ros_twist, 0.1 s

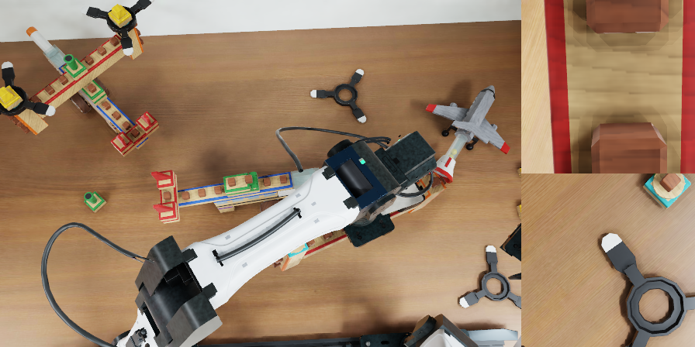R 150 -409 206, 29 -31 -91, -69 -72 2, 56. L 209 -140 194, 5 -19 -98, -93 -37 2, 32. Camera 30 27 893, 36 -1 -93, -5 -100 -1

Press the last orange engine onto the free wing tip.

right_twist: {linear: {x: -0.003, y: 0.005, z: 0.000}, angular: {x: 0.02, y: 0.02, z: -0.02}}
right_gripper: {position: 0.056}
left_twist: {linear: {x: -0.015, y: 0.036, z: -0.243}, angular: {x: 0.00, y: 0.00, z: 0.00}}
left_gripper: {position: 0.000}
